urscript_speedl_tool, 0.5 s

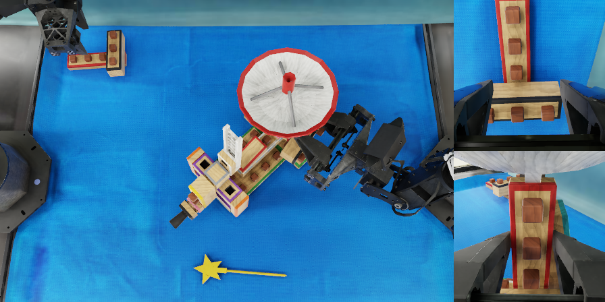R 113 647 255, -80 1 60, 60 -1 80, 31. L -316 708 466, 2 100 4, -7 -4 100, 54. Camera 791, -2 95 30, 100 2 0

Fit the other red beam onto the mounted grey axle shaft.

speedl(in_tool([0.000, 0.000, 0.000, 0.00, 0.00, 0.00]), a=5) # right
rq_move(255) # right
speedl(in_tool([0.000, 0.000, 0.002, 0.01, 0.01, 0.00]), a=5) # left
rq_move(53) # left
